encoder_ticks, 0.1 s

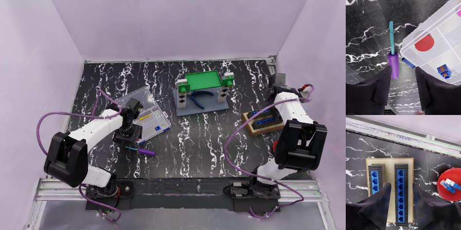R joints -11 89 63 -44 36 57, 304 -442 111, 16 -64 -75, -97 -25 1, 38. L joints -24 80 50 -61 -7 -102, 198 199 62, 4 11 -99, 98 -21 1, 41. Camera -186 13 939, 51 2 -86, 1 -100 -2
1921,3058,2763,1551,2461,2702,38,1773,2959,2623,1354,1970,886,41

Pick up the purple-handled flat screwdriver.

1921,3058,2763,1551,2461,2702,38,1733,2934,2622,1314,1934,851,46
